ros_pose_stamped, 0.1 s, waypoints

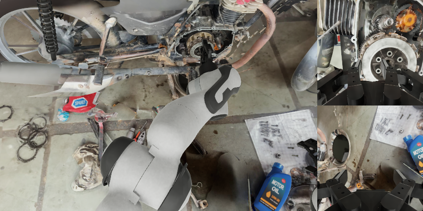R 291 -460 437, 55 10 -83, -75 -38 -55, 85. L 763 -173 444, 100 4 -1, -1 0 -100, 36. Camera 79 53 1233, 46 -3 -89, -3 -100 2
right_pose: {position: {x: 0.2907, y: -0.4595, z: 0.4368}, orientation: {x: -0.802, y: 0.520, z: -0.215, w: 0.201}}
right_gripper: {position: 0.0849}
left_pose: {position: {x: 0.7625, y: -0.1730, z: 0.4440}, orientation: {x: -0.510, y: 0.493, z: -0.489, w: 0.508}}
left_gripper: {position: 0.0364}

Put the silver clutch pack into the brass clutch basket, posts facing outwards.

right_pose: {position: {x: 0.2902, y: -0.4595, z: 0.4368}, orientation: {x: -0.802, y: 0.523, z: -0.210, w: 0.199}}
left_pose: {position: {x: 0.7673, y: -0.1731, z: 0.4448}, orientation: {x: -0.511, y: 0.490, z: -0.489, w: 0.510}}
left_gripper: {position: 0.0003}
